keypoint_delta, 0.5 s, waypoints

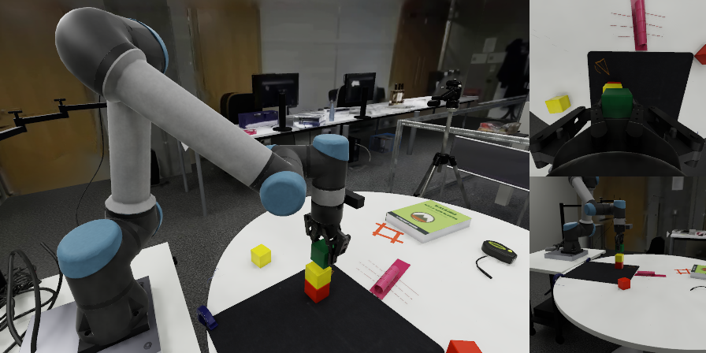R 138 436 538, 0 100 0, 55 0 -84, 46. Camera 588, -1 38 93, 100 3 0

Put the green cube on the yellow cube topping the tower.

R487508506525501467480500534
